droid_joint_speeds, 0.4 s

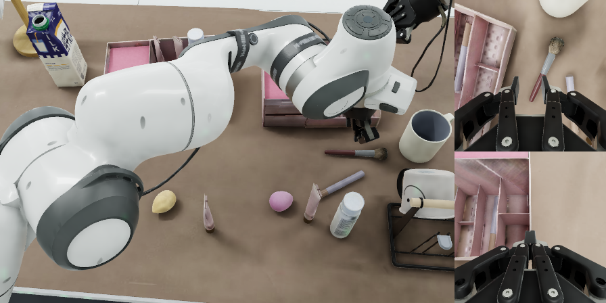R joints -17 46 28 -69 21 112 -97, 741 -228 118, -4 64 -77, 100 6 0, 3. L joints -41 43 -17 -73 13 126 13, 523 -192 72, 12 -16 -98, -92 -38 -5, 35. Camera -5 -3 863, 50 8 -86, 9 -99 -4

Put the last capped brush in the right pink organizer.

[0.00, 0.00, 0.00, 0.00, 0.00, 0.00, 0.00, 1.00, 0.02, -0.08, -0.05, -0.22, -0.14, 0.14, -0.16, 0.59]
